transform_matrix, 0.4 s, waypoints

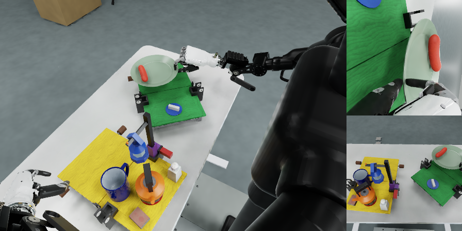R 490 -254 86, 63 51 -58, 53 26 81, 3, tips -17 127 195, -18 154 213, -29 117 165, -49 121 160, -70 124 156. L 473 338 180, 8 -71 -70, 99 13 -2, 47, tips 19 97 206, 20 174 209, 30 114 157, 51 119 153, 72 124 149. Camera 112 398 697, 33 -55 -77, -86 -51 0
right matrix: -0.565 0.529 0.633 0.490 0.818 0.263 0.511 -0.254 0.104 0.807 -0.581 0.086; gripper: 0.003; thumb: -0.017 0.127 0.195; index: -0.018 0.154 0.213; middle: -0.029 0.117 0.165; ring: -0.049 0.121 0.160; little: -0.070 0.124 0.156
left matrix: -0.102 0.992 0.081 0.473 0.690 0.129 -0.712 0.338 -0.716 -0.016 -0.698 0.180; gripper: 0.047; thumb: 0.019 0.097 0.206; index: 0.020 0.174 0.209; middle: 0.030 0.114 0.157; ring: 0.051 0.119 0.153; little: 0.072 0.124 0.149

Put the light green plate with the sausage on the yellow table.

right matrix: -0.701 0.473 0.534 0.481 0.706 0.356 0.612 -0.111 0.099 0.806 -0.584 0.098; gripper: 0.000; thumb: -0.017 0.127 0.196
left matrix: -0.102 0.992 0.081 0.473 0.690 0.129 -0.712 0.338 -0.716 -0.016 -0.698 0.181; gripper: 0.054; index: 0.020 0.173 0.209
